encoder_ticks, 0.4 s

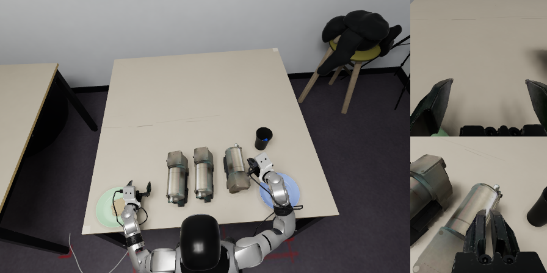R joints -41 -61 -16 -13 47 70 29, 360 -211 224, 82 37 -44, 46 -89 9, 4. L joints -11 37 25 -1 -27 28 -27, 356 282 78, 96 -16 -25, -15 -99 5, 82. Camera -86 -8 1174, 52 -2 -85, -7 -100 -2
1577,1357,1871,1903,2581,2845,2379,4,1920,2465,2327,2039,1744,2366,1738,82

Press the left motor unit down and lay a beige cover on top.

1316,1334,2031,1915,2660,3043,2405,3,1957,2520,2372,2050,1721,2403,1693,82
